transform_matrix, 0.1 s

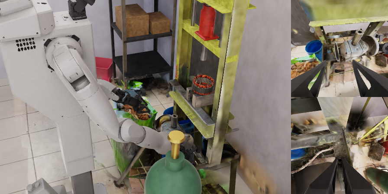R 648 -220 666, 60 -16 -78, -21 -98 4, 14. L 488 130 901, 83 -15 -54, -18 -98 0, 71. Base. Camera -177 -1455 2160, 31 76 -56, 92 -38 0
right matrix: 0.770 -0.214 0.601 0.648 -0.146 -0.976 -0.160 -0.220 0.621 0.035 -0.783 0.666; gripper: 0.014
left matrix: 0.530 -0.180 0.828 0.488 -0.101 -0.984 -0.149 0.130 0.842 -0.005 -0.540 0.901; gripper: 0.071
base: 0.000 0.000 0.000

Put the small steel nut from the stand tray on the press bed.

right matrix: 0.782 -0.212 0.586 0.644 -0.140 -0.976 -0.165 -0.220 0.607 0.047 -0.793 0.667; gripper: 0.000
left matrix: 0.530 -0.180 0.829 0.488 -0.102 -0.984 -0.149 0.130 0.842 -0.006 -0.539 0.901; gripper: 0.072
